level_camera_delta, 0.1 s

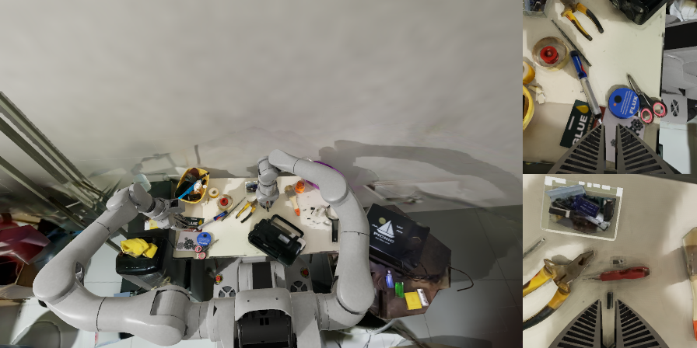R 6 1260 608, 0 100 1, 98 0 21, 17. L -348 1170 473, 32 95 6, 18 0 -98, 13. Camera 1302, -2 85 53, 100 2 0

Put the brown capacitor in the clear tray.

R503501500499501500501 L500500500500500500501
